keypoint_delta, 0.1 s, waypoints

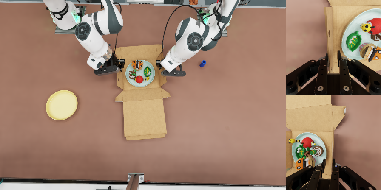R -142 839 435, 25 97 2, -97 25 -8, 24. L 114 843 455, -25 95 19, -97 -24 -7, 23. Camera 927, 0 95 32, 100 0 0

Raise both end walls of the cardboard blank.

R531497496461512498470498498 L472494493533511503526499502
